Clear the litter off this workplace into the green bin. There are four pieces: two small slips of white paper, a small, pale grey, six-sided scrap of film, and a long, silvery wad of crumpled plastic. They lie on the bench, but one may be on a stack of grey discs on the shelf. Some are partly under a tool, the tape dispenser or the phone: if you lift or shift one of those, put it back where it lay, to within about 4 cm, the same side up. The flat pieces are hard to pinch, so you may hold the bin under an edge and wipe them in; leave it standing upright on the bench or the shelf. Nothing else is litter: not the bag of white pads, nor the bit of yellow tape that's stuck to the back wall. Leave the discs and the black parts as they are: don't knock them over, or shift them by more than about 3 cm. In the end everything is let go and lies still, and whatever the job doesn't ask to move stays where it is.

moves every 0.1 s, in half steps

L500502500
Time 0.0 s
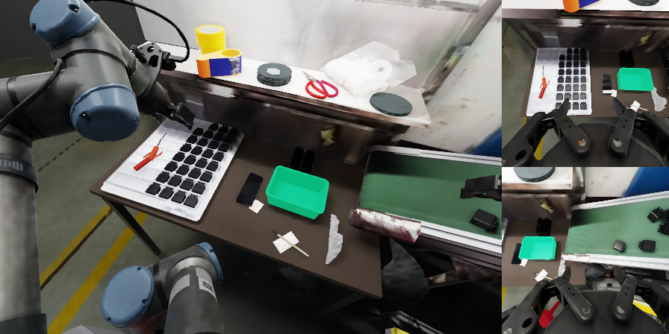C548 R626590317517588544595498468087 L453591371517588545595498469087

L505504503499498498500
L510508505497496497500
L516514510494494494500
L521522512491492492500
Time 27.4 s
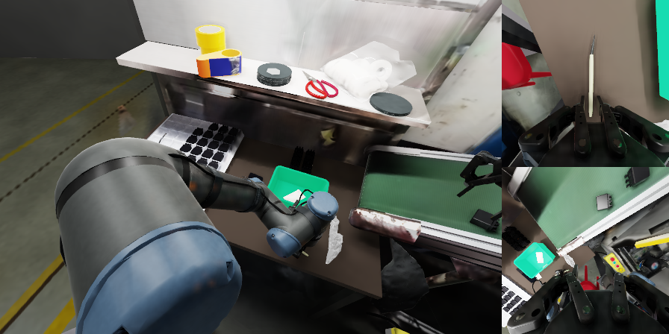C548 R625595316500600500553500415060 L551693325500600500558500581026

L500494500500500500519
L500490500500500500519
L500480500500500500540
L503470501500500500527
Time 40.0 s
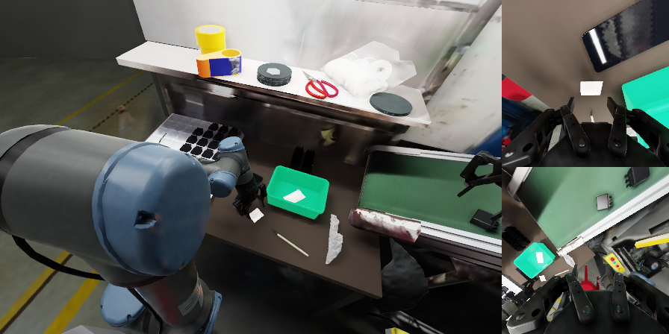C548 R625595316500600500553500415060 L512685357528594479575492566069

L494504496521556500500
L494504496521560501500
L495502497523564501500
L494502496522568503500
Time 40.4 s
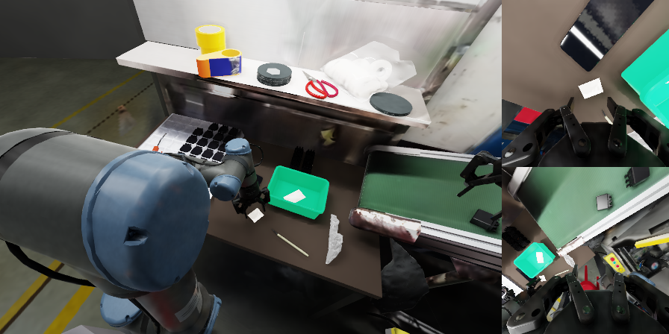C548 R625595316500600500553500415060 L511686356520596483594486532069

L493500498521570501500
L493502498520570504500
L494500500520570504500
L496500499518568505500
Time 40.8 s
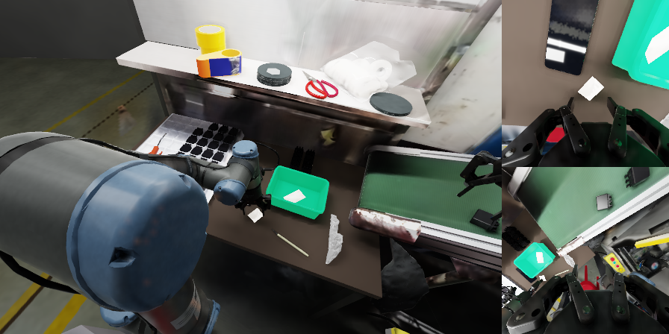C548 R625595316500600500553500415060 L510686356512599488598487487069

L494498500516568505500
L494498502514564506500
L494496502514562506500
L496496501513556506500
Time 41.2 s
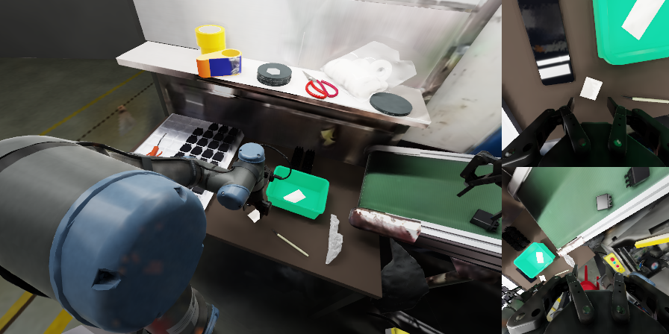C548 R625595316500600500553500415060 L509685357505600494585493448069

L496496501510550505500
L498496501508542506500
L498496501506534504500
L498498501506524504500
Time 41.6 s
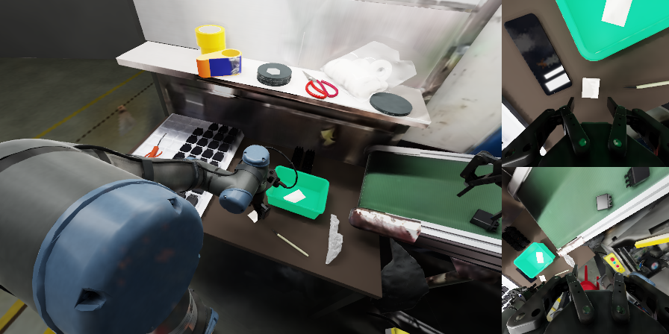C548 R625595316500600500553500415060 L508685357501600499570499428069

L498498501503514503500
L500500500503506501500
hold
hold
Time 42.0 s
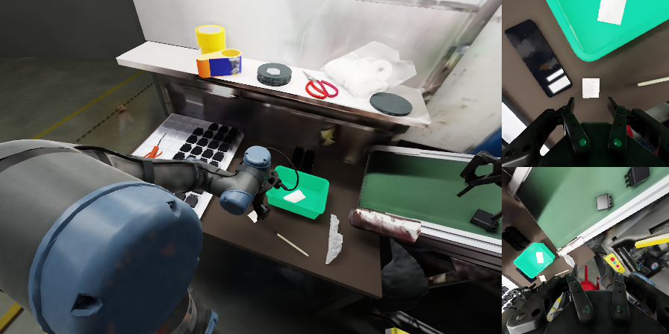C548 R625595316500600500553500415060 L508685357500600500566500425069

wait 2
L504508501
L510516505
L513524508
L514524510
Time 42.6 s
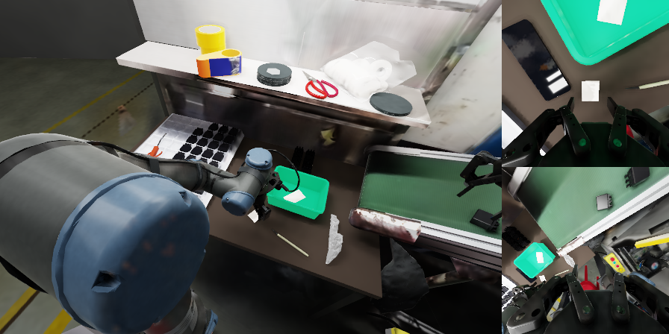C548 R625595316500600500553500415060 L510687358500600500566500425069

L510526505
L508526504
L503518501
L502516499
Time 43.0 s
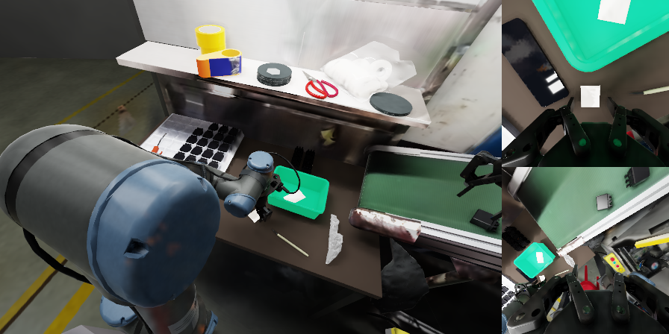C548 R625595316500600500553500415060 L511691358500600500566500425069

L500516500
L500516500
L500512500
L500508500
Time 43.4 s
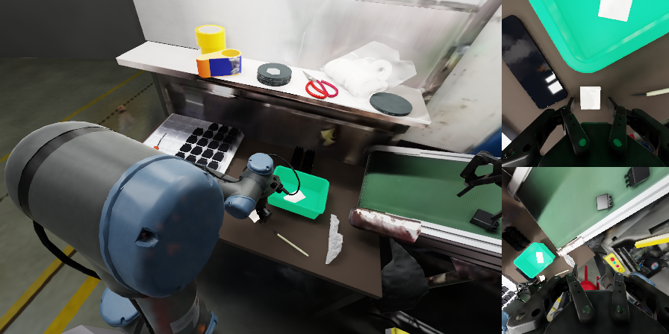C548 R625595316500600500553500415060 L511693358500600500566500425069

L500508500
L499504498
hold
hold
hold
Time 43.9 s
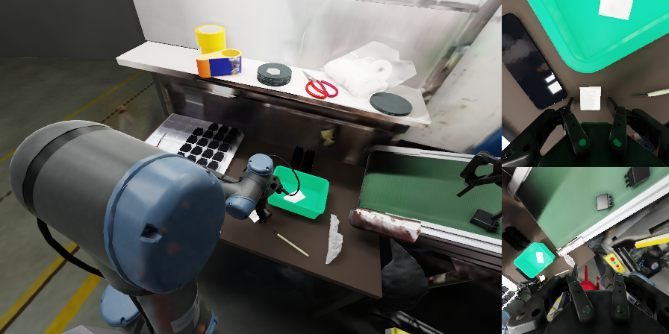C548 R625595316500600500553500415060 L511694358500600500566500425069

L500500500500500500460
L500500500500500500460
L500500500500500500460
L500500500500500500460
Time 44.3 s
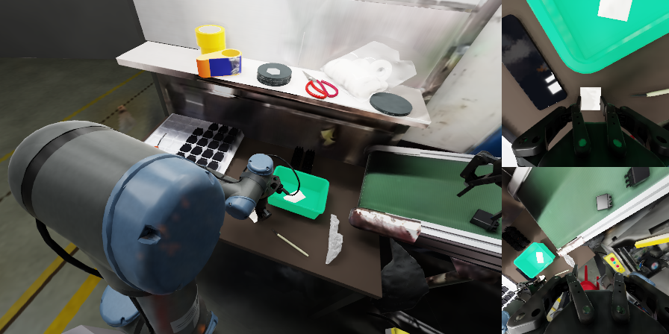C548 R625595316500600500553500415060 L511693358500600500566500425040

L497498499498500501461
L499498503500500500461
L498496501500500500461
hold
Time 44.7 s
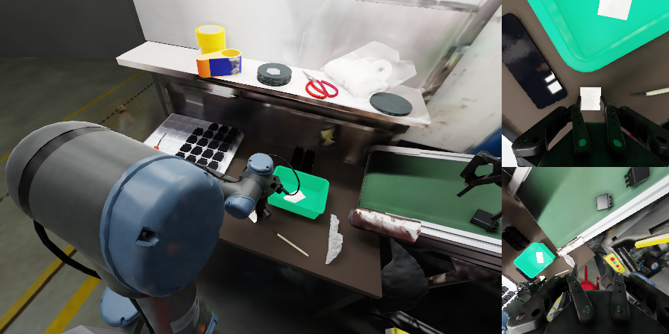C548 R625595316500600500553500415060 L511693358500600500566500425040

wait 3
L500496500
L500490500
L500480500
L500470500
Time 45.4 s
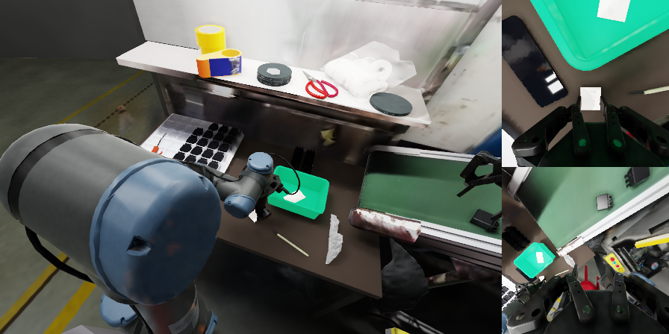C548 R625595316500600500553500415060 L511691358500600500566500425040

L501478502
L501476502
L501476502
L501478502
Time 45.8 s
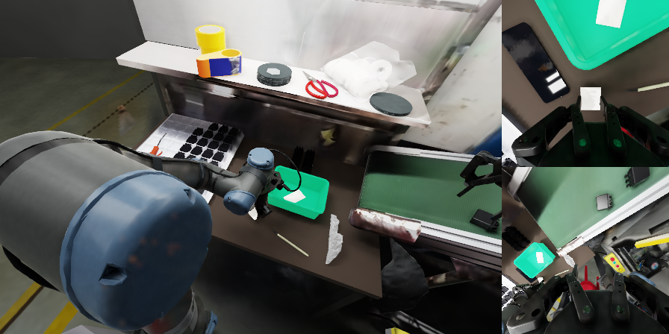C548 R625595316500600500553500415060 L511687358500600500566500425040

L501490502
hold
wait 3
L501490504
L506460511
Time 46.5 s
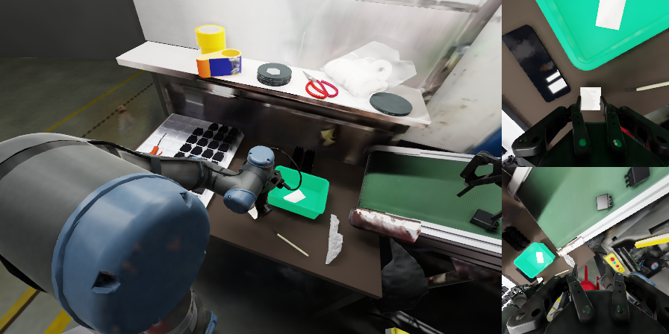C548 R625595316500600500553500415060 L511685358500600500566500425040

L509418520
L512374524
L508344518
L504326507
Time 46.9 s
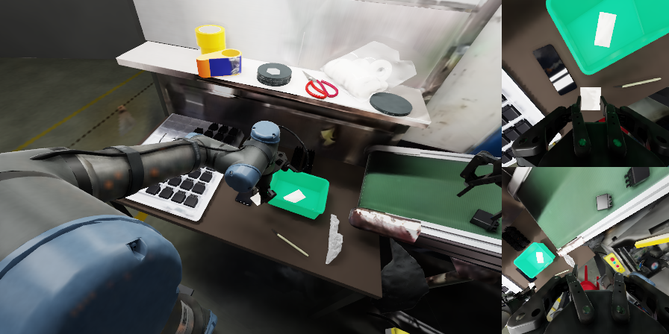C548 R625595316500600500553500415060 L513662362500600500566500425040

L498324492
L492336482
L488366476
L491414480
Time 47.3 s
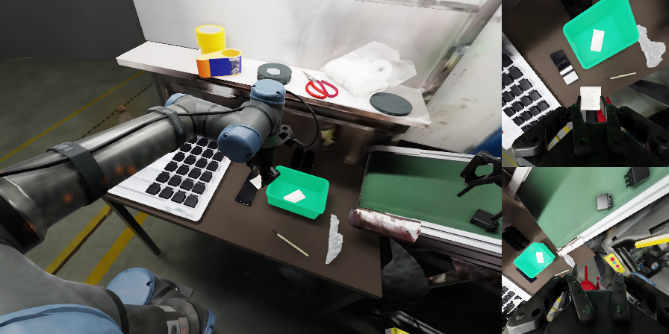C548 R625595316500600500553500415060 L511635359500600500566500425040

L494462489
L499492496
hold
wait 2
L509508510
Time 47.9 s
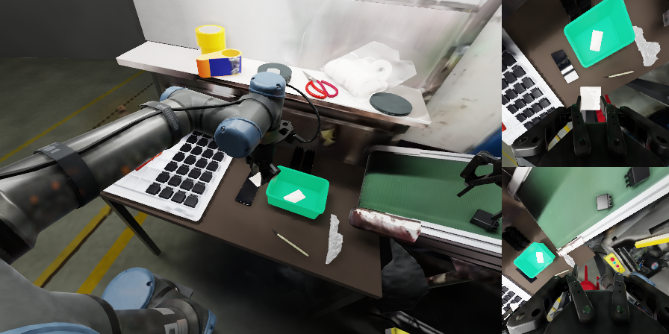C548 R625595316500600500553500415060 L511632358500600500566500425040

L531534530
L563572559
L593614579
L611648584
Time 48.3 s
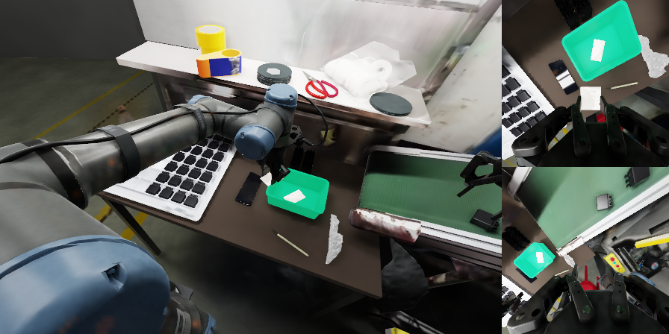C548 R625595316500600500553500415060 L523646369500600500566500425040

L619674575
L616686559
L603680540
L581652522
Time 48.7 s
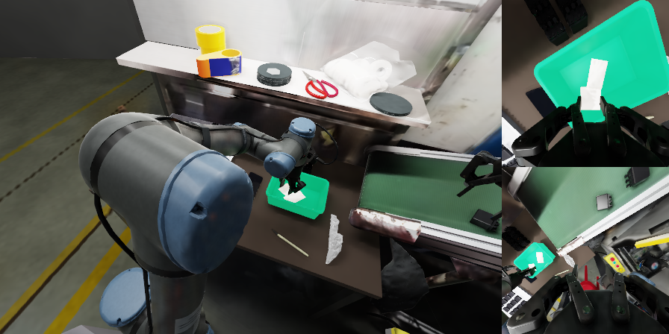C548 R625595316500600500553500415060 L543678379500600500566500425040

L552602511
L524548503
L506514500
hold
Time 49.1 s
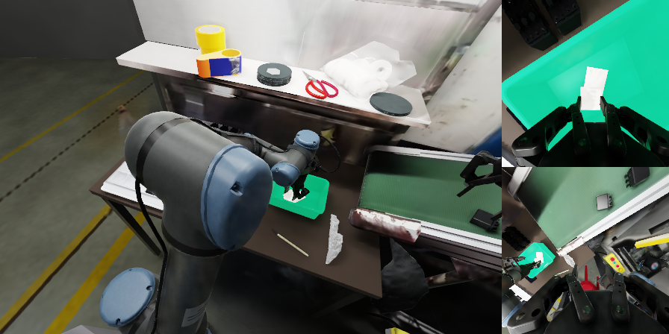C548 R625595316500600500553500415060 L547687380500600500566500425040

hold
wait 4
L500498500500500500532
L500496500500500500532
L500494500500500500532
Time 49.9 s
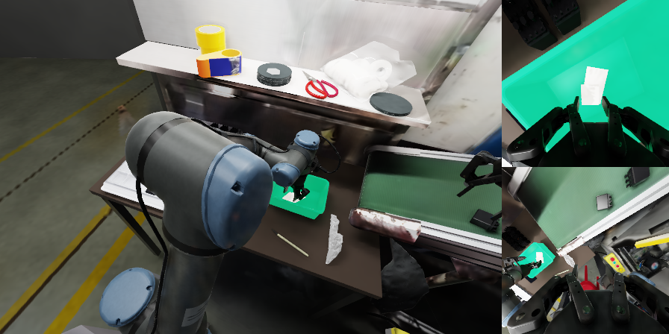C548 R625595316500600500553500415060 L547687380500600500566500425056

L500492500500500500522
L501492502500500500509
L501492502
L501494502
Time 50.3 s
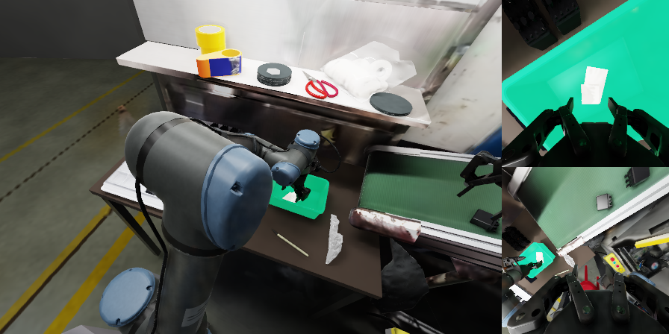C548 R625595316500600500553500415060 L547687380499600500566500425071

L501496502
L501496502
hold
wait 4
L498480501500498500500
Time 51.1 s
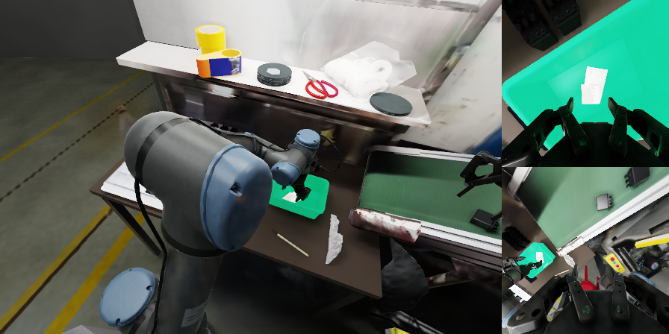C548 R625595316500600500553500415060 L547686380500600500566500425071

L487430500502494499500
L473360494503486497500
L454296481505480496500
L437260462507476496500
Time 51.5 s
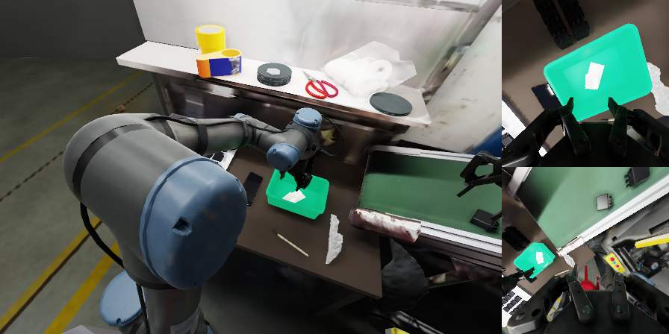C548 R625595316500600500553500415060 L542660378501600502573500431071

L421248437508474498500
L410262418508474498500
L411292407507476496500
L422340414505482496500
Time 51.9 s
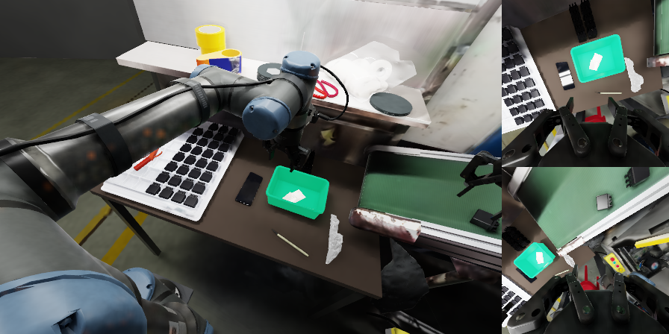C548 R625595316500600500553500415060 L526619363502600507582502443071

L447400439503488497500
L476458472
L496490493
hold
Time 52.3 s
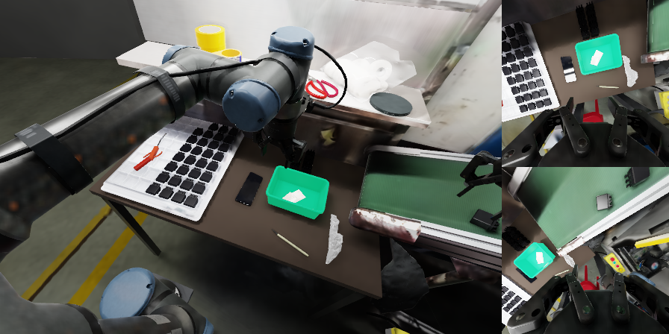C548 R625595316500600500553500415060 L522610358503600508584502446071

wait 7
L501496508
L506484525502496499500
L510466551502494499500
L515448577504488499500
L514434603504486499500
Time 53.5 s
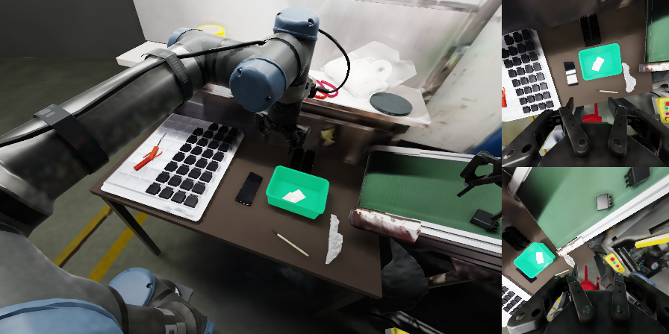C548 R625595316500600500553500415060 L524603367503600509587502450071

L514428622504482499500
L513424637504482499500
L509424646506480498500
L502426651507478496500
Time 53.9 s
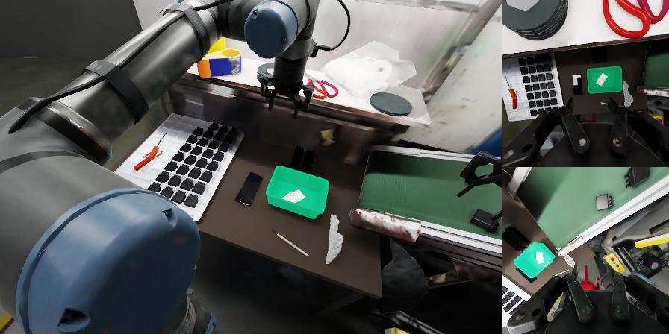C548 R625595316500600500553500415060 L526589392504599513592502461071

L494432651505478496500
L489440647505478496500
L484450640506480498500
L478460627506480498500
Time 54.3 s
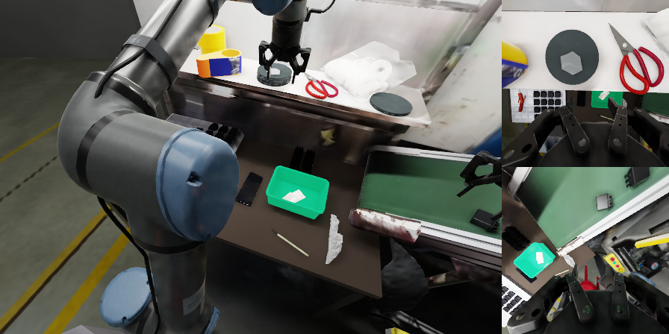C548 R625595316500600500553500415060 L525578417504598517596501473071

L474468614506482498500
L473478597503482497500
L475484579504486499500
L481490559502490499500
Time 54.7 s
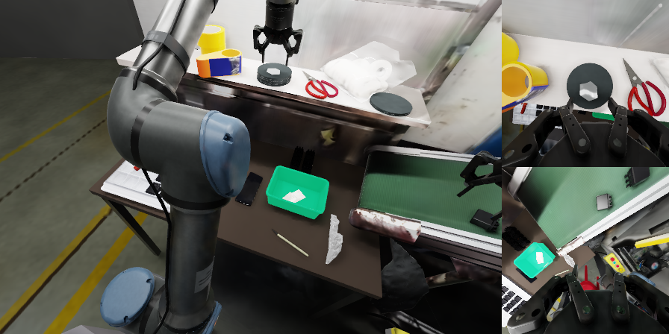C548 R625595316500600500553500415060 L521574434503598520599500483071

L488496535502494499500
L492500515
L495502504
L498502501
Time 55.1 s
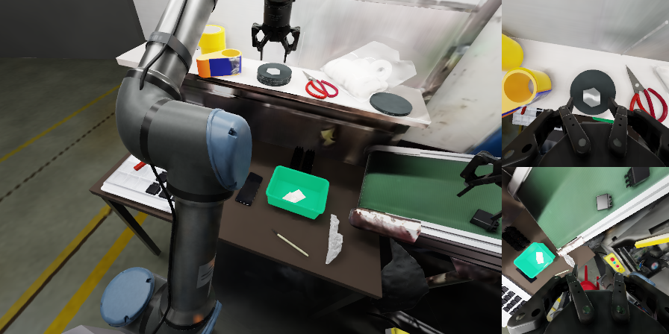C548 R625595316500600500553500415060 L519574437503598520599500485071

L498500501
hold
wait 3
L503506501
L507514502
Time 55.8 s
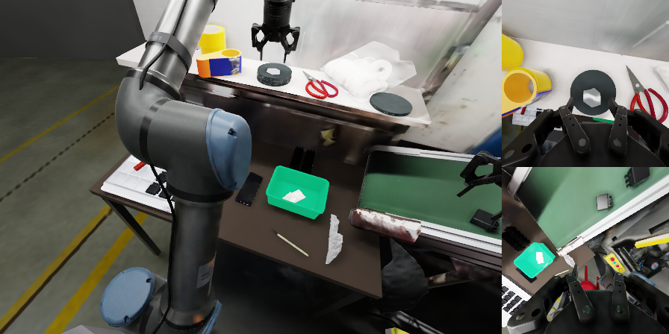C548 R625595316500600500553500415060 L520574438503598520599500485071

L509520503500498500500
L511522503
L506522504
L503524503
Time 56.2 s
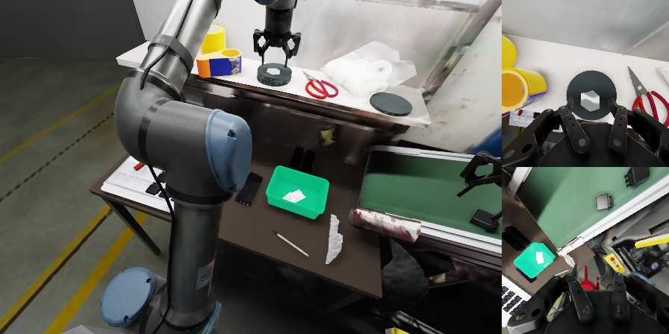C548 R625595316500600500553500415060 L521578438503598520599500486071

L501520502
L501520502
L501514502
L501512502
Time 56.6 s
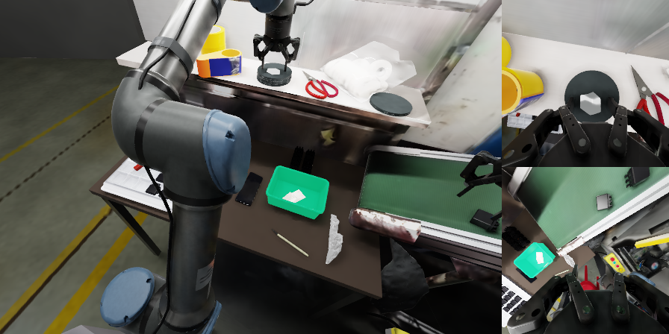C548 R625595316500600500553500415060 L521581439503598520599500486071

L501506502
L500504500
hold
hold
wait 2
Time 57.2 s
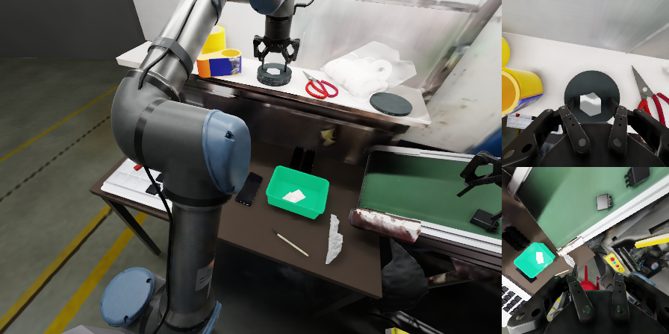C548 R625595316500600500553500415060 L521582439503598520599500486071

L500500500500500500460
L500500500500500500460
L500500500500500500460
L500502500498500501460
